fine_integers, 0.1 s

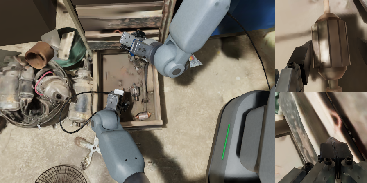R 583 -255 423, 68 -45 -58, -14 -86 49, 2. L 550 -61 166, 4 -53 -85, -100 -9 0, 53. Camera 393 156 1187, 9 -26 -96, -96 -30 -1
58266,-25466,42277,24020,868,10064,168,54966,-6147,16604,19949,-18308,5679,5328

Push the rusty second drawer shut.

58356,-26070,42371,23906,734,10023,230,55054,-6258,15927,20026,-18240,5704,7480
